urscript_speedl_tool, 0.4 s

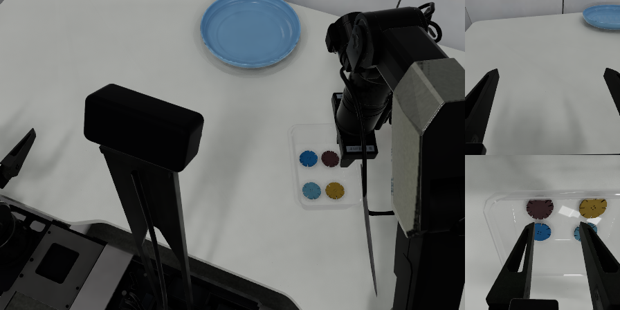R 174 631 359, 0 100 -2, 3 -2 -100, 41. L -343 574 371, 40 3 91, 91 6 -41, 97. Camera 690, 0 87 49, 100 0 0

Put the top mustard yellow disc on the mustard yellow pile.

speedl(in_tool([0.101, 0.102, -0.008, 0.02, 0.00, 0.00]), a=5) # right
rq_move(145) # right
speedl(in_tool([0.000, 0.000, 0.000, 0.00, 0.00, 0.00]), a=5) # left
rq_move(0) # left
